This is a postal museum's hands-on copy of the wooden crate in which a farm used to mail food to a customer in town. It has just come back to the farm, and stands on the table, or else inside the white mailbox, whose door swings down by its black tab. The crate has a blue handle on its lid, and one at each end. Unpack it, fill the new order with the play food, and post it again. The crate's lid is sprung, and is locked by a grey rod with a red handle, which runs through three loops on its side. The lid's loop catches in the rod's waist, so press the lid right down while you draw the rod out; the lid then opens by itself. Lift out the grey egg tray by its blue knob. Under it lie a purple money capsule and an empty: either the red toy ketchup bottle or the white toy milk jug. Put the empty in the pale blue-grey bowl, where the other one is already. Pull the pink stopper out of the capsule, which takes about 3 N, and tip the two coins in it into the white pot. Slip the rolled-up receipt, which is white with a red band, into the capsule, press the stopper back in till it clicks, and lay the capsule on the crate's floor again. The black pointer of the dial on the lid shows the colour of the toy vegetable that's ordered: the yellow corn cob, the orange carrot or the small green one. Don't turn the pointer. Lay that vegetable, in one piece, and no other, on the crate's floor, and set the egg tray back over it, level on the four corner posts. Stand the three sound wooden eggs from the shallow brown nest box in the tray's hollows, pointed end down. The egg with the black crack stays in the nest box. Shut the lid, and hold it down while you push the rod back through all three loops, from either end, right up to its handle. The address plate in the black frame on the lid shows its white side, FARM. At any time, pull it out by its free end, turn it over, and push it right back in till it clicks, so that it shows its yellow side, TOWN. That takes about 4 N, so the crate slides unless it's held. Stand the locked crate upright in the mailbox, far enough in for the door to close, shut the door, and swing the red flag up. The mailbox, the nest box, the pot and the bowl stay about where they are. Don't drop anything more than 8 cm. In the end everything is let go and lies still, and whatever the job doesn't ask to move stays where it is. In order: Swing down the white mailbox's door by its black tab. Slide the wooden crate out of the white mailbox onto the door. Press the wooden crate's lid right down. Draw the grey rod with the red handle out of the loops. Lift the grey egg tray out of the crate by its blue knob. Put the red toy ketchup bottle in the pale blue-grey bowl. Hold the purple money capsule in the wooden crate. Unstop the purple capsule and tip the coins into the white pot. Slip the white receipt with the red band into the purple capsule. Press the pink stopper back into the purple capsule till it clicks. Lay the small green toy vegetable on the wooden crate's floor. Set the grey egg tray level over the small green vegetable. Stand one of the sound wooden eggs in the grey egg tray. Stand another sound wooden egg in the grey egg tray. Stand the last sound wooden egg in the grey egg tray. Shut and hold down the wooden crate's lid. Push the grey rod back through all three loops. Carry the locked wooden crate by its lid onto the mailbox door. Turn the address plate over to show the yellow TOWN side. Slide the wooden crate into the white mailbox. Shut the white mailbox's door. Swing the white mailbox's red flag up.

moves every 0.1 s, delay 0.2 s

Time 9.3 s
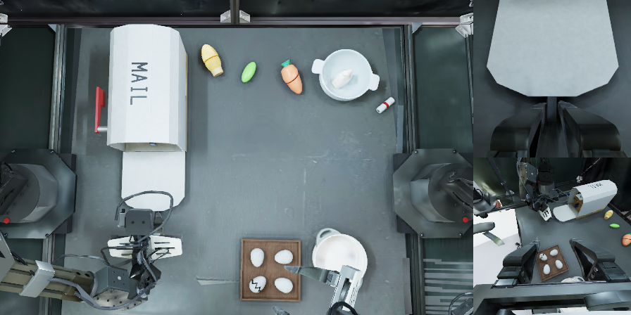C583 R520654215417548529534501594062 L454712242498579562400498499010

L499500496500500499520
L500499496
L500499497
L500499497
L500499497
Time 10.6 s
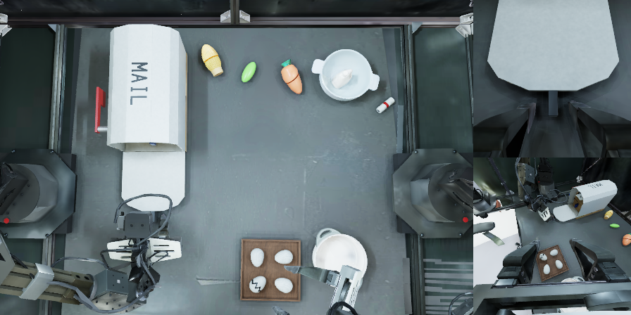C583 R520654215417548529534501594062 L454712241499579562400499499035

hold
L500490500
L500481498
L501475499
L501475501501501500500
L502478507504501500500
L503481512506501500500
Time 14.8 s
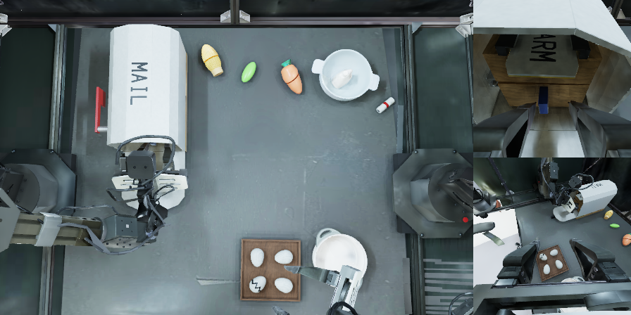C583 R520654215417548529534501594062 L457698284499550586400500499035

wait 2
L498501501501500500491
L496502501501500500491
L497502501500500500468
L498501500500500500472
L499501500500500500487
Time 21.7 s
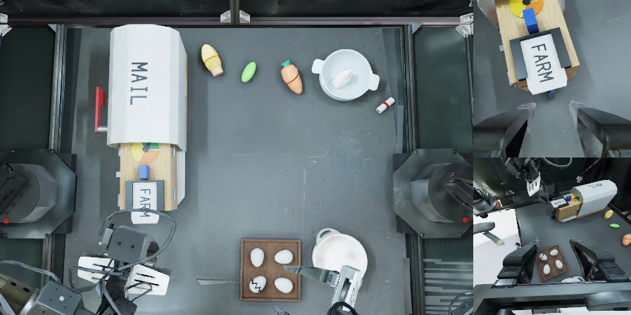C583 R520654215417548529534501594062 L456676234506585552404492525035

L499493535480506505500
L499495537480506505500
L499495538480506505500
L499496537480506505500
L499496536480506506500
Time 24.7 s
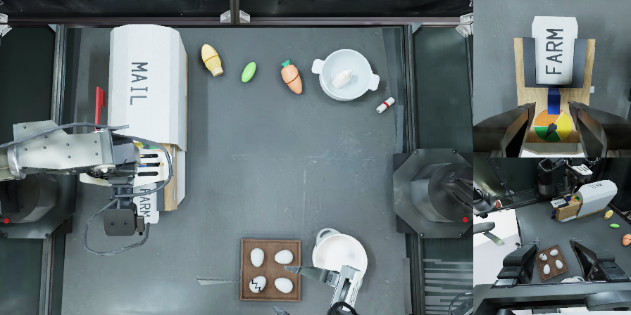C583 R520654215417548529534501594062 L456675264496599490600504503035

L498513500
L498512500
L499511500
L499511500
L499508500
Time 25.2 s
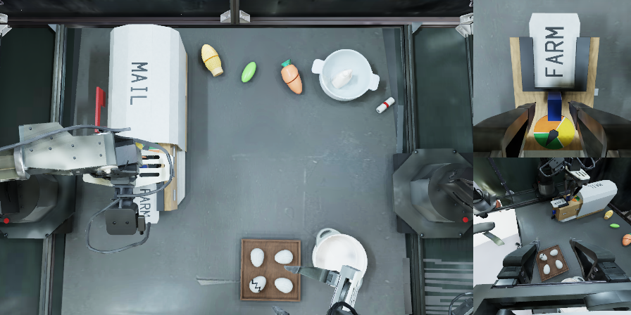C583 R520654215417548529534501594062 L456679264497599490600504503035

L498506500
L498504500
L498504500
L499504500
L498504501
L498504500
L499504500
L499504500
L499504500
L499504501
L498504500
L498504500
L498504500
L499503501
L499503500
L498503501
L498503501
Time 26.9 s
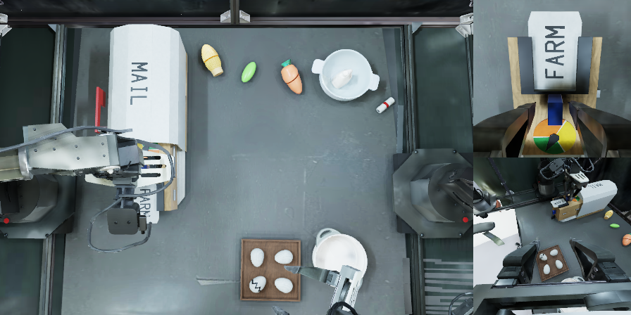C583 R520654215417548529534501594062 L455681264496599489600504502035

L499502501
L499502501
L499502501
L499502501
L499502501
L499502501
L499502501
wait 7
L499501500500500500492
L500501500500500500492
L500501500500500500467
L500500500500500500471
L500500500500500500485
L501500500500500500485
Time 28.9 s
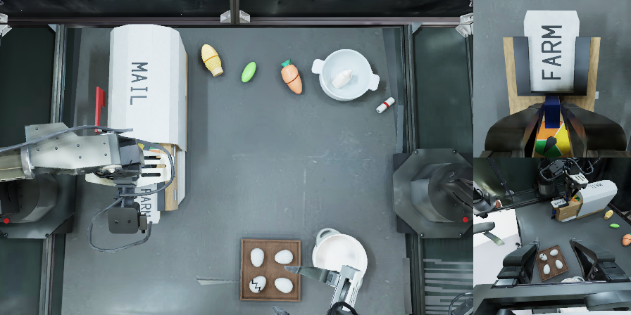C583 R520654215417548529534501594062 L455681264496599489600505503016

L501500500500500500485
L500495498
L500490495
L501489486
L503488477
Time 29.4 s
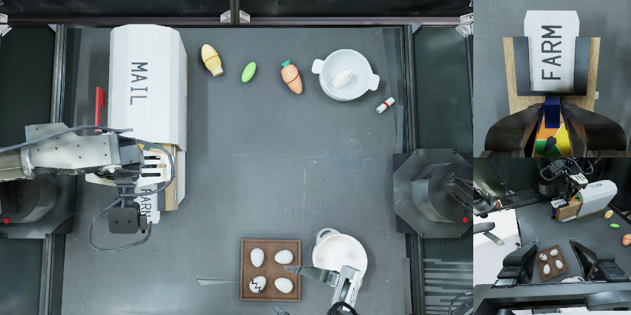C583 R520654215417548529534501594062 L455681264495599489600505502016

L504488468500499498490
L505488463500498498490
L505488466500498498490
L505489469500498498490
L508489475500494497490
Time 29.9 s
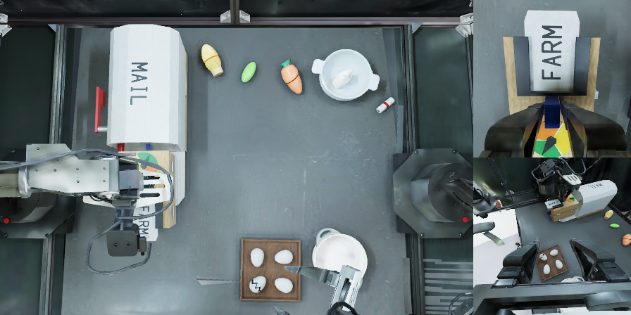C583 R520654215417548529534501594062 L455680254493599489600507503016

L511489478500491497490
L517489485500486497490
L522490490500482497490
L525490495500479497490
L526490497500478497490
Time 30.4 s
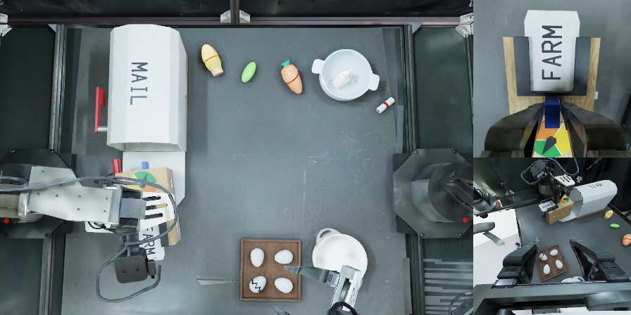C583 R520654215417548529534501594062 L457679245494599489597508521016

L526490499500478497490
L526490500500478497490
L528490503500477496490
L529490506500477496490
R498504501504499495500 L531490509500477496490
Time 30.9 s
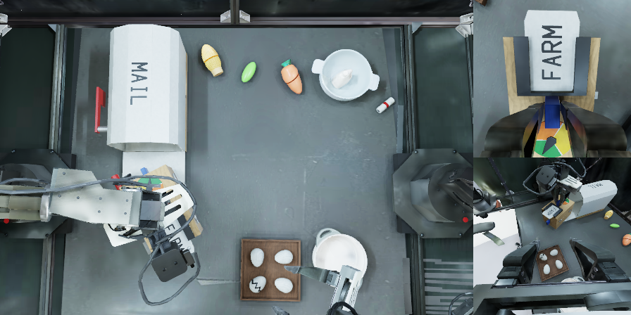C583 R520654215417548529534501594062 L465678244497599489586508550016

R495507502509499491500 L531490510501477497490
R492509504511499486495 L533490513501477496490
R490509506512499484495 L534490515501477496490
R489510507511498483494 L536490517501477496490
R489511506510497482500 L537491519501476496490
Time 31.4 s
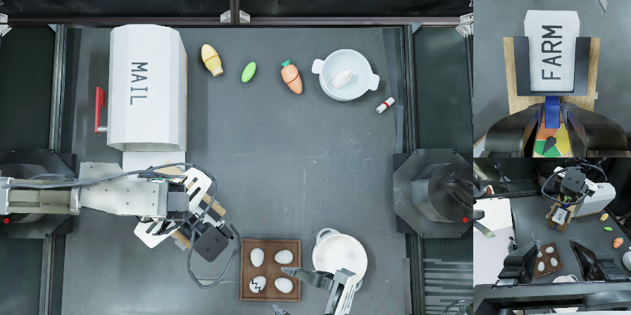C583 R518657215423555532529486595059 L476679248501599490563507577016

R489511506508496481495 L536490520501477496490
R489510506508496481500 L536490520501477497490
R489510506506495482495 L536489520501477496490
R489510506505494482500 L535489520501477496490
R489510505504493482495 L534488520501477496490
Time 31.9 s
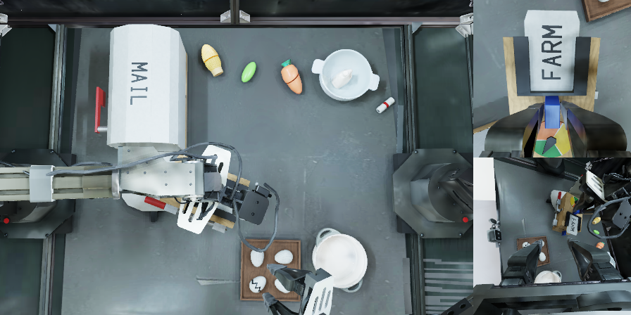C583 R514662216438569537513462592051 L489680256504600492532506595016

R489510506503492481500 L533488520501477496490
R490510506501491481495 L531488520501477496490
R490509506500491482500 L530487520502477495490
R490509507498490483495 L528487520502477495490
R490510508498490483500 L526487520502477495490
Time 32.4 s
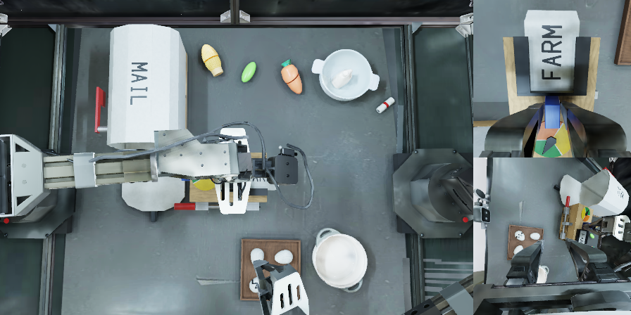C583 R510668218455582535485454588043 L501681264505600495496506600016

R490510510496489484495 L524487520502477495490
R490510511496489484500 L523487519502477496490
R490509514494489484495 L522486519502477496490
R491510516494489484500 L521486519502477495490
R492511522493489484500 L519487519502479495490
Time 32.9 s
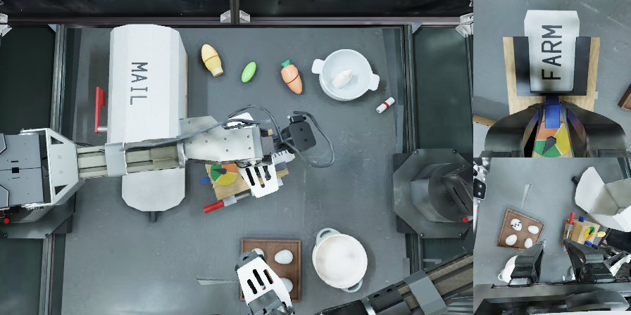C583 R507675222475593526453465581035 L510684272505600499458503591016

R493513528492490484500 L518487518502481495490
R495511534492495486500 L515491513502487495490
R497510538493499488500 L511495510502491496490
R499507531494501492500 L508496508502494496490
R499506530495502493500 L507498506503497496490
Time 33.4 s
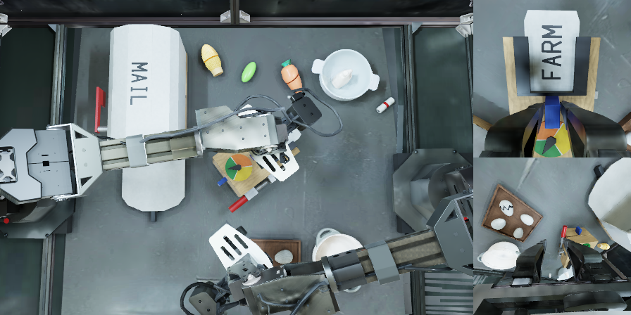C583 R505681233494598517435483574034 L514686276506600501439503579016

R499504527495502494500 L506501506503498497490
R499502519496502496500 L503500506503498498490
R498502518495502498500 L502501504504498500490
R498503516495502498500 L503503503504499500490
R498502513496501499500 L503503504504499500490
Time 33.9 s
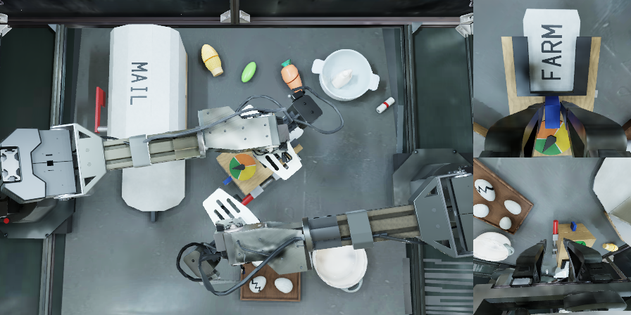C583 R506685245506599512435495576034 L516687277507600502436503577016

R498503510497502499500 L502502503503499500490
R498504506 L503502503503499500490
R498505504 L502503503
R498505505 L502503503
R499505505 L502502504
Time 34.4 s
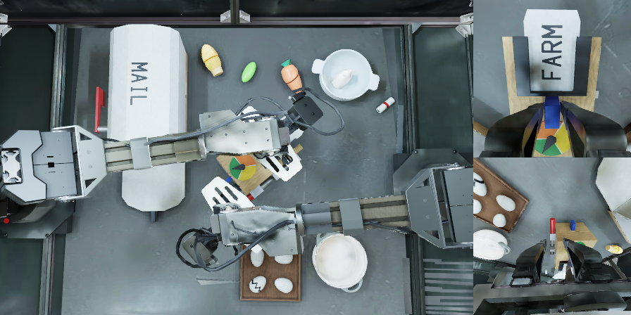C583 R506688249508599510435498576034 L516687277507600504436501577016

R500506503 L502502504
R501507502 L502502504
R501505502 L502502504
R502503502 L502502504
R502501502 L502502504
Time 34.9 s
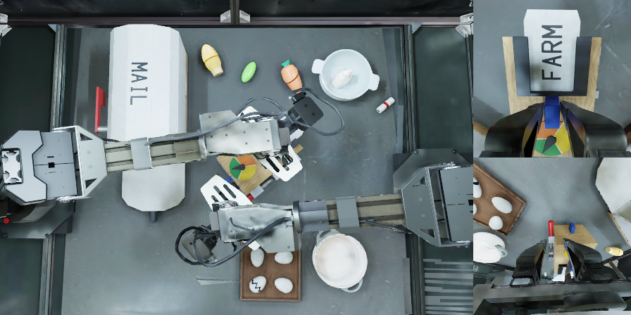C583 R505691250508599510435498576034 L516687277507600504436501577016

R502500502 L502502504
R502499502 L502502504
R501499502 L502502504
L502502504
R501499502 L502502504
R501499502 L502502504
R501499502 L502502504
L502502504
L502502504
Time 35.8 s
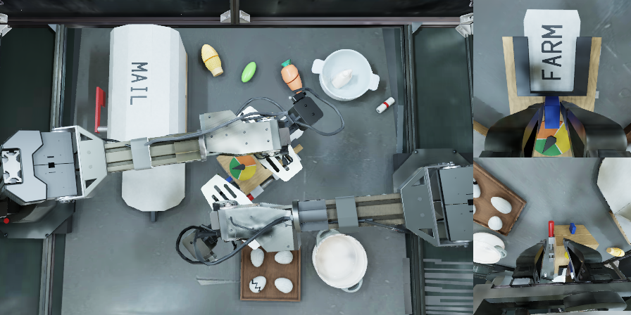C583 R505692250508599509435498576034 L516687277507600504436501577016

L502502504
R500498500 L502502504
R500498499 L502502504
R500497499 L502502503
R499497500 L502502503
R499497500 L502502503
R499497500 L502502503
R499497500 L502502503
R499497500 L502502503
R499497500 L502502503
R499498500 L502502503
L502502503
L502502503
L502502503
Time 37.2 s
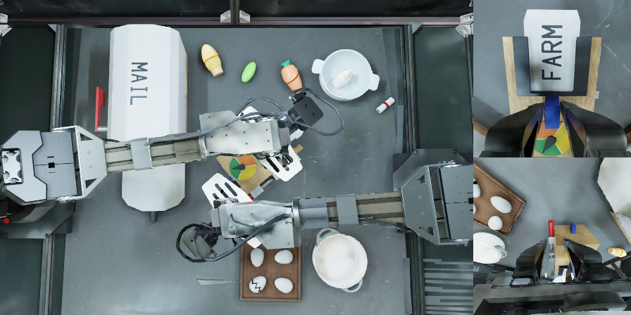C583 R505692250508599508436499577034 L516687277507600504436501577016

R500507498499501499500 L502502503
R500514495 L502502503
R501520494 L502502503
R502525495500501497500 L502502503
R503522496501501497500 L502502503
R503520496 L502502503
R503519496 L502502503
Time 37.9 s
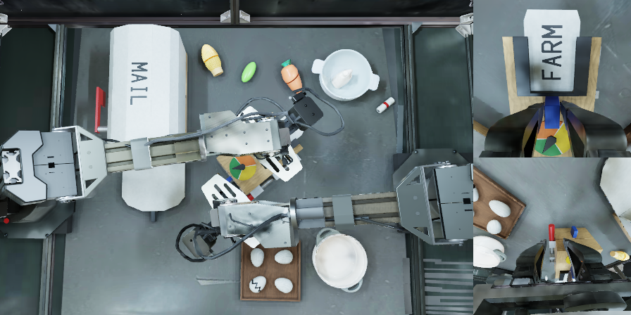C583 R505695249508599507436499577034 L516687277507600504436501577016

R503518496 L502502503
R503517495 L502502503
R503515496 L502502503
R503515496 L502502503
R503516496 L502502503
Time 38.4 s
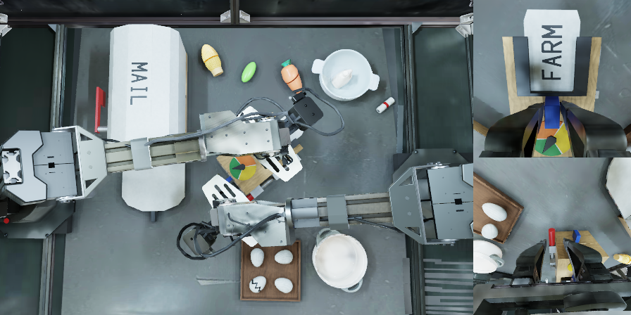C583 R504700249508599507437499578034 L516687277507600504436501577016

R503514496 L502502503
R503511495 L502502503
R504509496 L502502503
R504508496 L502502503
R504508496 L502502503
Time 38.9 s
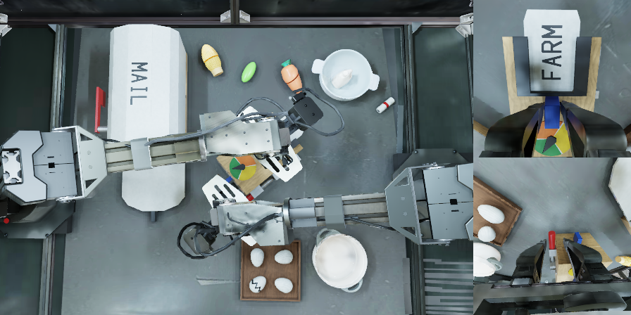C583 R505702249508599507437499578034 L516687277507600505437501577016

R504508496 L502502503
R503508495 L502502503
R503507495 L502502503
R503507495 L502502503
R503507495 L502502503
R503507495 L502502503
R503507495 L502502503
R502506497 L502502503
R502504498 L502502503
R501502500 L502502503
L502502503
L502502503
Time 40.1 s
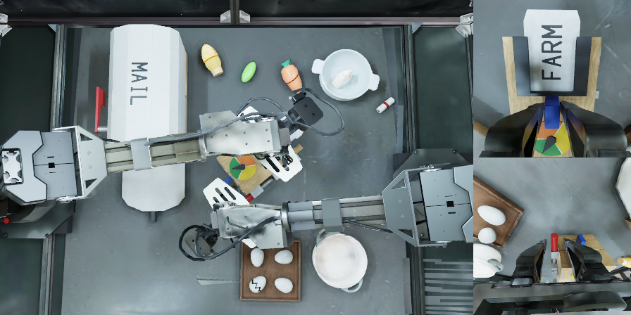C583 R505704248509599508437500577034 L516687277507600505437501577016

L502502503
L502502503
L502502503
L502502503
L502502503
L502502503
R500500500500500500475 L502502503
R500500500500500500475 L502502503
R500500500500500500487 L502502503
R500500500500501500495 L502502503
R500500500500500500495 L502502503
R500500500499500500495 L502502503
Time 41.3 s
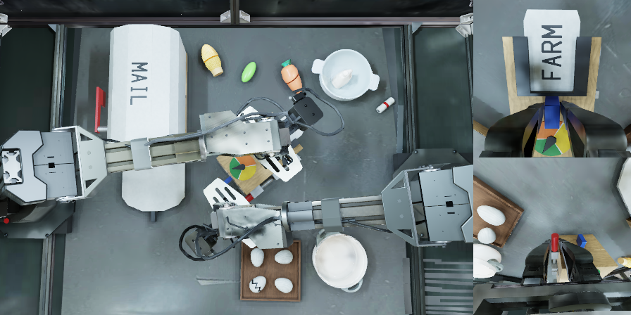C583 R505704248509599508437500578015 L516687277507600505437501577016

R494500495 L502502503
R488500490 L502502503
R482500485 L502502503
R479500483 L503502503
R478500482 L503502503
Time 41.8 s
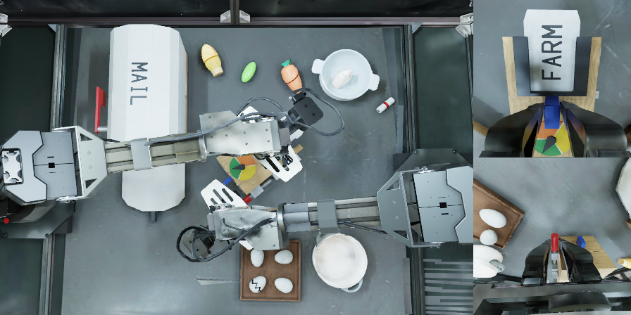C583 R503704246511599508437501578015 L516687277507600505437501577016

R478500482 L502502503
R478500483 L502502503
R479500483 L502502504
R483500486 L502502504
R485499487 L502502503
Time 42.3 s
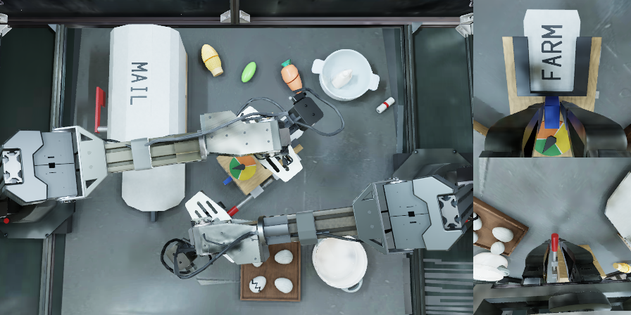C583 R496705241512599508438501578015 L516687277506600505437501577016

R485499487 L502502503
R485499487499499503490 L502502503
R487498489 L502502503
R487497489499499503504 L502502503
R486497488499499504500 L502502503
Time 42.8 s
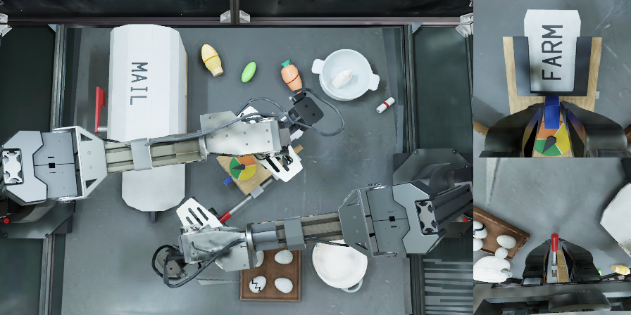C583 R492705238513599508438502579014 L516687277507600505437500577016

R488498489499499503490 L502503503
R491497492 L502502503
R494496496 L502502503
R495496497 L502502503
R496496498 L502502503
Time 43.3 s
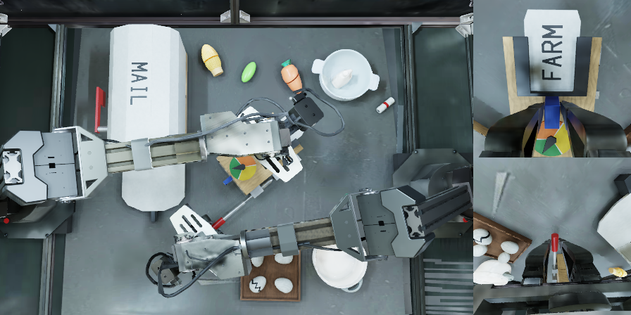C583 R489706235511599508437501578015 L516687277507600505437500577016

R496496498 L502502503
R496496498 L502502503
R496496498 L502502503
R496496498 L502502503
R496496498 L502502503
R497496499 L502502503
R498497499 L502502503
R498497500 L502502503
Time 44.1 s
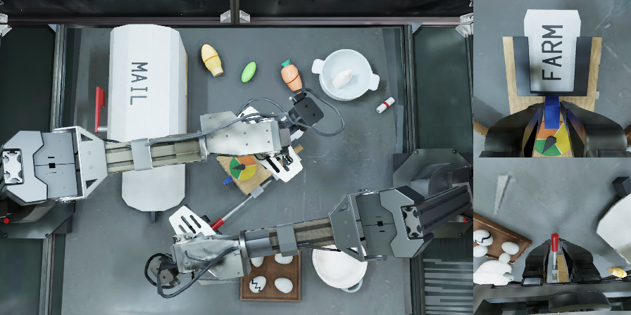C583 R488706234510599508437501578015 L516687277507600505437500577016

R499497500 L502502503
R499497500 L502502503
R499497500 L502502503
R499497500 L502502503
R499497500 L502502503
R499497500 L502502503
R500498500 L502502503
L502502503
L502502503
L502502503
L502502503
R500498500 L502502503
R500498500 L502502503
R500498500 L502502503
R500499500500500500508 L501501502501499499514
R500500500 L500500501501499499505
R500500500500500500518 L500500501501499499528
R500500500500500500518 L500496502502498499523
R500500500500500500511 L499495502502498499514
L498496504
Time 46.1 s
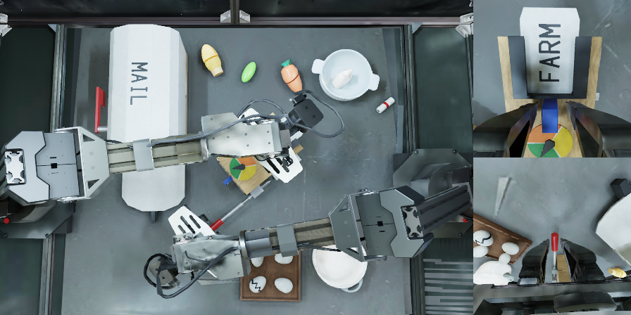C583 R488705234510599507437500578026 L517689276507600505437501577037

L499495504
L499495504
L499495504
R500490500 L495486508
R500480500 L492478512
R503470502500503502500 L490467516
R505466503500506503500 L491456517
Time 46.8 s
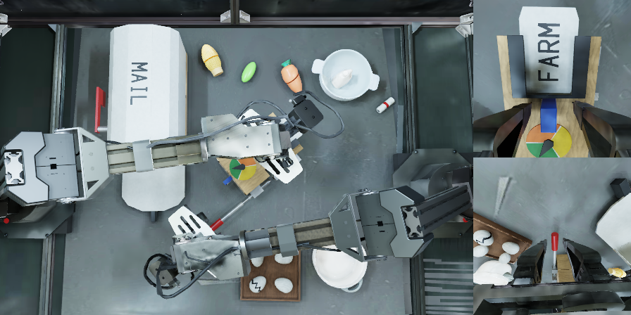C583 R488705234510599508437501578032 L516689277506600505436500577045

R512470506501512505500 L494445514502500496500
R520479510501516505500 L497439511502500495500
R515487509501512504500 L500449507502500495500
R516490512501513505500 L499453505502500495500
R520491514501516506500 L497454505502500495500
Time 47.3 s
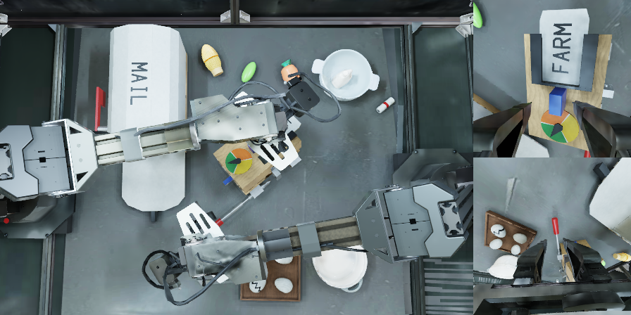C583 R493692235504600507451496587032 L511676282502600505436498576045

R522488516501519507500 L491453506502502494500
R523487518501520507500 L484455507503503493500
R522490520502521507500 L474463506503504492500
R522491520502521507500 L468472505504505492500
R518493519502518506500 L463478504505506491500
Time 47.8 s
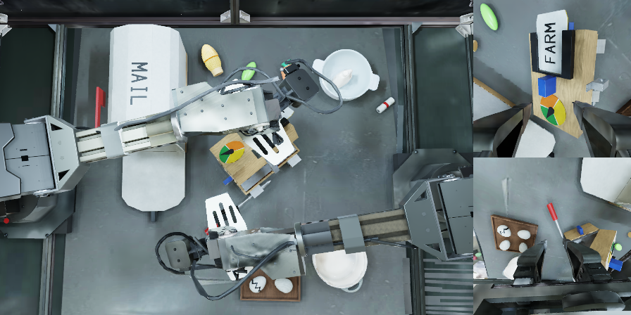C583 R501686238496600507474493596032 L507666283505600505438499579045

R515495518501516505500 L460481504505507491500
R513497518501514504500 L460482504505507491500
R512498518501514504500 L459484505504507492500
R512499519502514503500 L459485504504507492500
R511500519502514503500 L459487504504507492500
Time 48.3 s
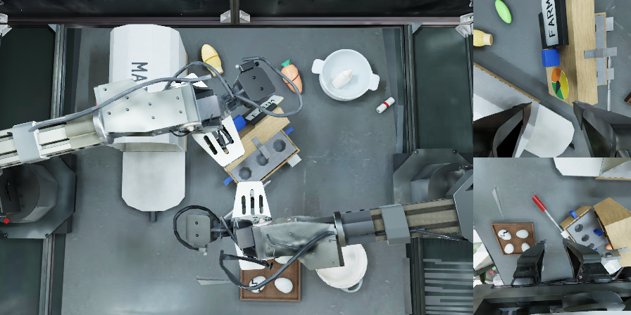C583 R507682244488599509501491600032 L491661284515599508447501585045

R510501520502514504500 L459488503505507492500
R509500522502515504500 L459489503505507492500
R509501521502514504500 L462490503504507493500
R509501524502516504500 L462491503504507493500
R508501528502518505500 L461492503504507493500
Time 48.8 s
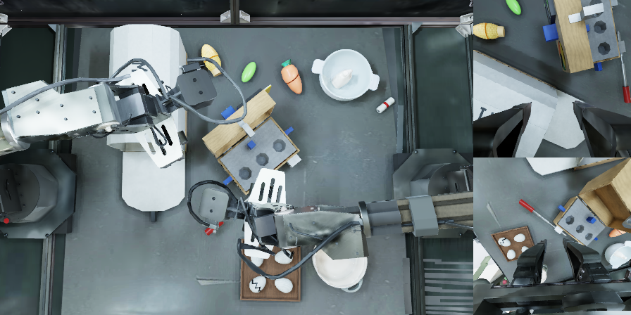C583 R511678251482597513526491596032 L471658285526596510459502591045

R506503522501513503500 L475493502503504495500
R506503524501513503500 L480495502502503496500
R506503527502516504500 L481496502502504497500
R506502533502520505500 L483495502502503497500
R506503534502521505500 L488496502502502497500
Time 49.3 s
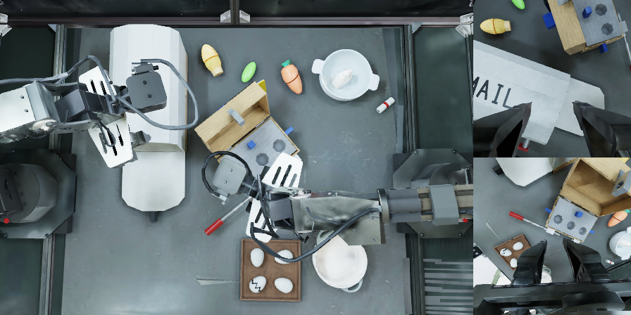C583 R513676258478596518545494589032 L459656285532594510466501594045

R506503535502521505500 L495497501
R505504535502520505500 L499498501
R501508534502516504500 L500498502
R498511531502512502500 L501498502
R498513527502509501500 L501498502
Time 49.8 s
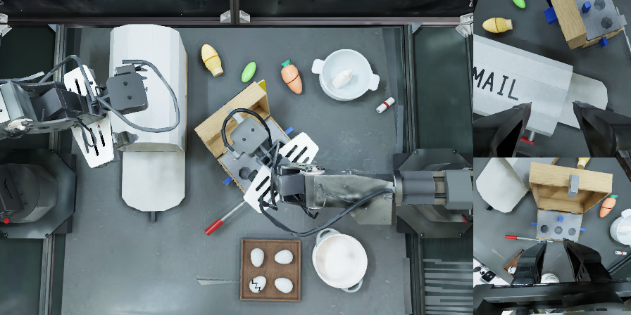C583 R514674271473593526572501569032 L455656285535593511469501595045

R497516521501505499500 L501498501
R496517517501502498500 L501498501
R496517514501501497500 L501498501
R496515512 L501498502
R495513513 L501498502
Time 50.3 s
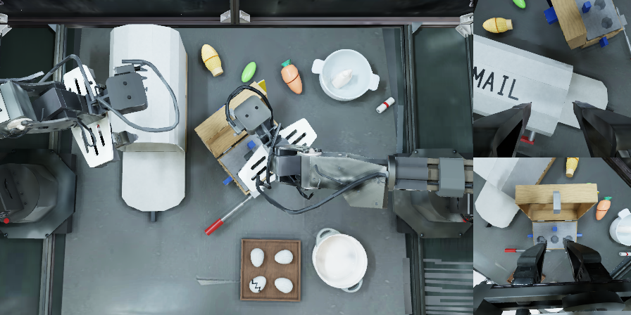C583 R513677278473592529577503563032 L455656285535593511469501595045

R496510511 L501498501
R496510511 L501498501
R495511511 L501498502
R496510511 L501498501
R498508509 L501498501
